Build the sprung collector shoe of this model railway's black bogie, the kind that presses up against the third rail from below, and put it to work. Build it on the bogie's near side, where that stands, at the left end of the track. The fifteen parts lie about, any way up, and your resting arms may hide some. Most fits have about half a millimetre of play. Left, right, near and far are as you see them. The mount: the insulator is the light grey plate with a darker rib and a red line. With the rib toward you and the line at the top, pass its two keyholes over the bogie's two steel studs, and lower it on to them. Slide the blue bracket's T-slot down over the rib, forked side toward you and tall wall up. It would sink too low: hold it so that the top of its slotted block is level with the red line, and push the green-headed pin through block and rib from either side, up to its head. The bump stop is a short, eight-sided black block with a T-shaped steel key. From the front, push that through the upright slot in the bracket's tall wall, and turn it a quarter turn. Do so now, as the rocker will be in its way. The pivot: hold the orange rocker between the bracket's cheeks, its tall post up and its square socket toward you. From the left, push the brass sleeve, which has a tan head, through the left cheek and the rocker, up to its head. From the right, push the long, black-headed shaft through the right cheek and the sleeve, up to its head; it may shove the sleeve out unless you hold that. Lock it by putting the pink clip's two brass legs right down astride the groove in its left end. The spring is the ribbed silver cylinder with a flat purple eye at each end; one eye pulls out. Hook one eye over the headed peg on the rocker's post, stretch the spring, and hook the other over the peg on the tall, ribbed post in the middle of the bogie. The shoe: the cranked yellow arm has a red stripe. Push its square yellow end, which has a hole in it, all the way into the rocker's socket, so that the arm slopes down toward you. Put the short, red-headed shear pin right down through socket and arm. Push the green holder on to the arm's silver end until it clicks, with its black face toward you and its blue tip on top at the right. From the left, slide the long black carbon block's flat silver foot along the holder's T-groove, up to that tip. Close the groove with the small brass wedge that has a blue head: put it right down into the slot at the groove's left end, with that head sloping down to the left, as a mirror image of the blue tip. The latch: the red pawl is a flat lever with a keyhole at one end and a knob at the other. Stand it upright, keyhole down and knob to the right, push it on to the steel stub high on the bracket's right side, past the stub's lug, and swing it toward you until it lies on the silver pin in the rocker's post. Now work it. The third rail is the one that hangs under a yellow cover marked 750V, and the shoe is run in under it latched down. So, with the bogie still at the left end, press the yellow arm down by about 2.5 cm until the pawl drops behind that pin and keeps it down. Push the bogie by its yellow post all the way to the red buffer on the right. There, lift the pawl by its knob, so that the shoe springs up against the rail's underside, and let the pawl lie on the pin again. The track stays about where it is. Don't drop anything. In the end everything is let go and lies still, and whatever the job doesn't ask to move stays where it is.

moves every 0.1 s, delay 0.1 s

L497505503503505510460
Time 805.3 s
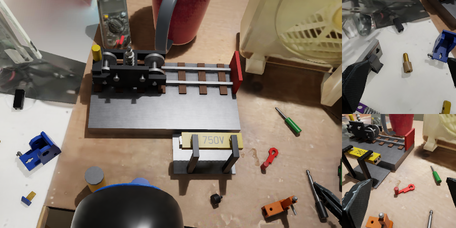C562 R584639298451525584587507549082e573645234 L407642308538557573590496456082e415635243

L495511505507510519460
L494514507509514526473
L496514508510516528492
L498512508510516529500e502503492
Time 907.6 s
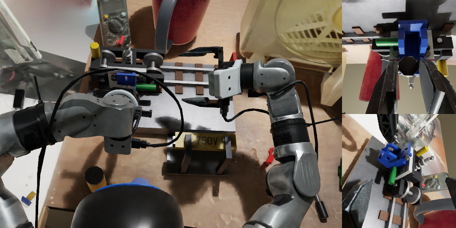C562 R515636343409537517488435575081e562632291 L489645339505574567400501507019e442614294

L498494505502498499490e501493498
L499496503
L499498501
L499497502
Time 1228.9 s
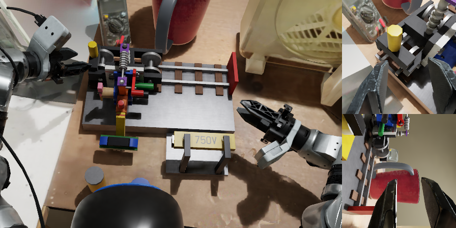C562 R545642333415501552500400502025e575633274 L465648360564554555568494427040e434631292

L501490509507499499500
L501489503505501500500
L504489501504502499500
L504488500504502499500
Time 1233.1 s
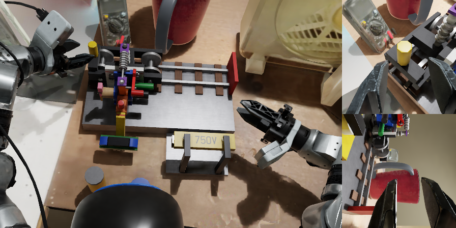C562 R545642333415501552500400502025e575633274 L466646364563549560569499427040e436632293

L505510508
L503507506
L502506505
L503505505
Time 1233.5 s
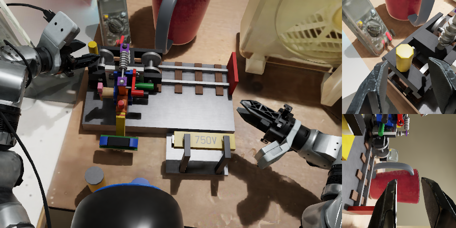C562 R545642333415501552500400502025e575633274 L468649366564549560569498427040e438633294

L505504506
L505504507
L504504507
L504504506
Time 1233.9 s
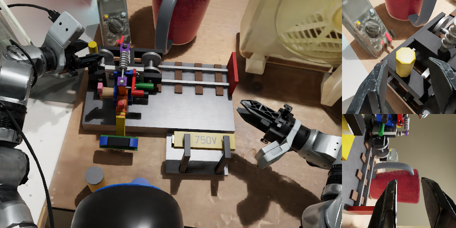C562 R545642333415501552500400502025e575633274 L470650368564549560569498428040e441633295

L502503504500500501483
L501501502500500501483
L500500501501500502490
hold
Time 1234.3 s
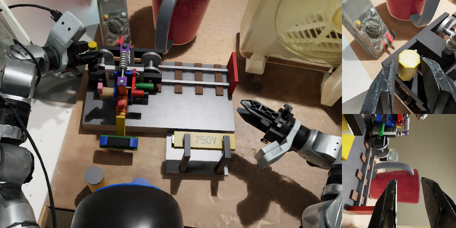C562 R545642333415501552500400502025e575633274 L471651369563549560570498428025e442633296

hold
hold
hold
hold
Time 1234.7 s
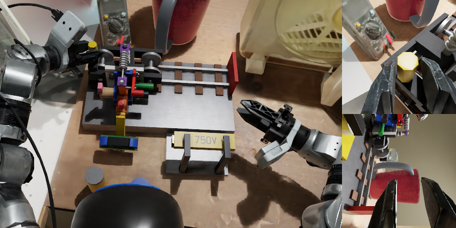C562 R545642333415501552500400502025e575633274 L471651369563549560569499428024e442633296

hold
hold
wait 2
L504499500
L508499500
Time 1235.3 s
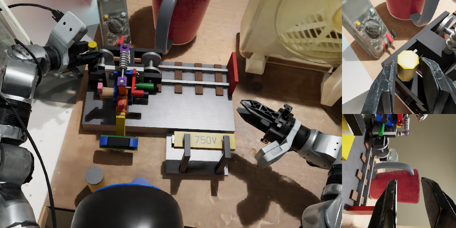C562 R545642333415501552500400502025e575633274 L471651369563550560569500428024e442633296

L519500500
L529500499
L540500497499502498500
L547499495499503497500
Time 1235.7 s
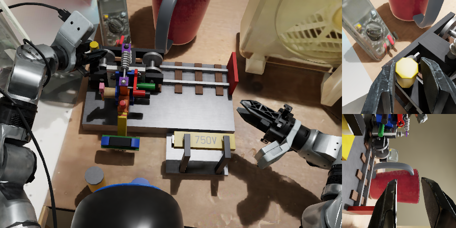C562 R545642333415501552500400502025e575633274 L474651371558551563572503431024e444633297

L550499495499504496500
L548499495498503497500
L547499495498503497500
L546499495498503498500
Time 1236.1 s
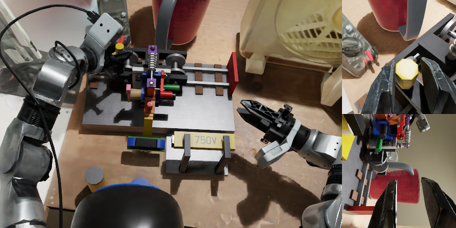C562 R545642333415501552500400502025e575633274 L488651371559550563572503430024e450634299

L532499495498503497500
L529499495498503498500
L530499495498503498500
L531499496499502498500
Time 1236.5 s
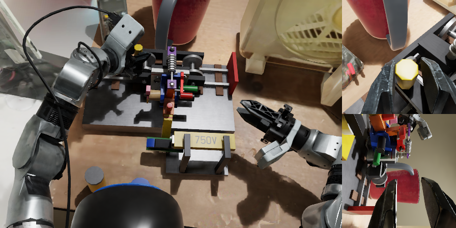C562 R545642333415501552500400502025e575633274 L498651370559550563572502430024e456634300

L524498496499503498500
L521498495499503498500
L521499495499503498500
L521498496500503498500
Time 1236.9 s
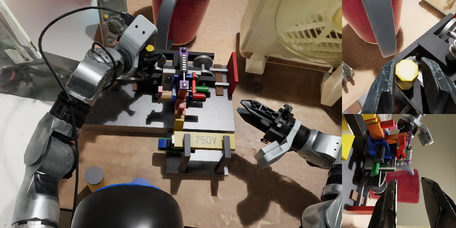C562 R545642333415501552500400502025e575633274 L504651370559551563572502431024e460633301

L517498495500503498500
L514498495500503498500
L515498495499504498500
L514498495499504498500
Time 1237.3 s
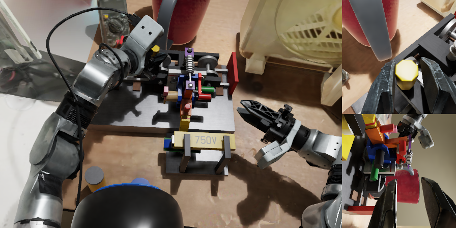C562 R545642333415501552500400502025e575633274 L506651370559550563572502431024e462633301

L515499495499504498500
L515499495500504498500
L515498495500503499500
L515498495500503499500
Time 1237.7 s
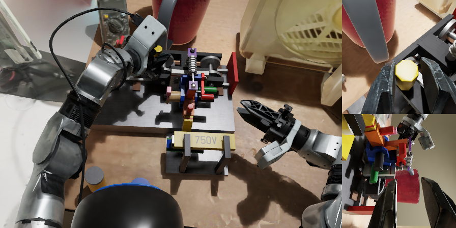C562 R545642333415501552500400502025e575633274 L508651370560550562572501430024e463632301

L515499495499503499500
L513498495499503498500
L511498495500503498500
L511498495500504498500
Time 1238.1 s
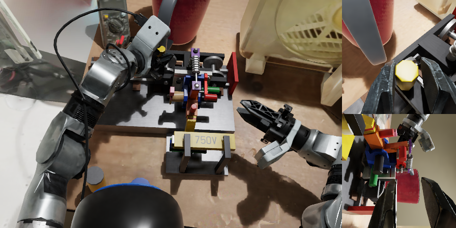C562 R545642333415501552500400502025e575633274 L510651370559550563572501431024e465632301

L511498495500504498500
L510499495499504498500
L510498495500503499500
L509499495500503499500
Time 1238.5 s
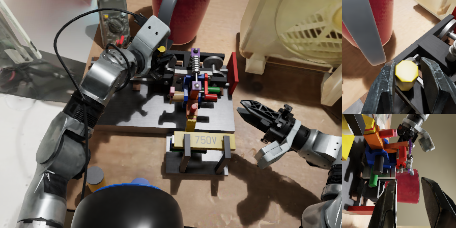C562 R545642333415501552500400502025e575633274 L510651370560550562572501430024e465632301

L509499495500503499500
L510498494499504499500
L511499494499504499500
L511499494499504499500
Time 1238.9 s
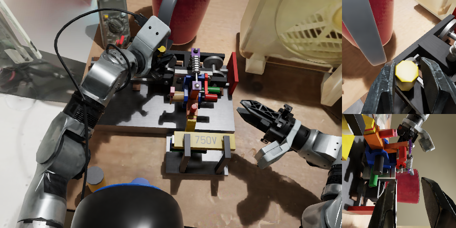C562 R545642333415501552500400502025e575633274 L510651370560550563572501431024e465632301

L510498495500504499500
L509498495500503499500
L510498495500503499500
L514499495500504499500
L517499494499504498500
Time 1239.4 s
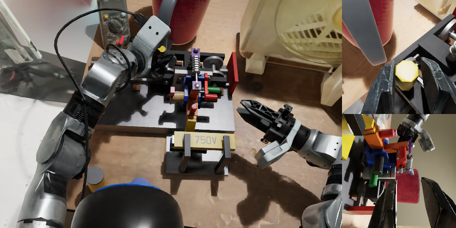C562 R545642333415501552500400502025e575633274 L510651370559550563572501431024e465632301

L518498495500503498500
L517498495500503499500
L516498495499503499500
L515499495499504499500
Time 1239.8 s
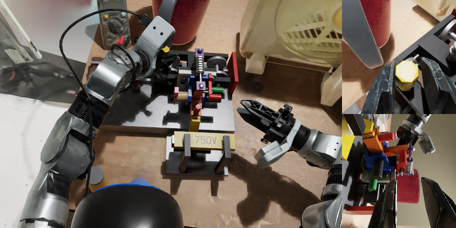C562 R545642333415501552500400502025e575633274 L512651371559550563572501431024e467631301

L515498495500504498500
L514498495500504499500
L512498495500503499500
L511498495500503499500
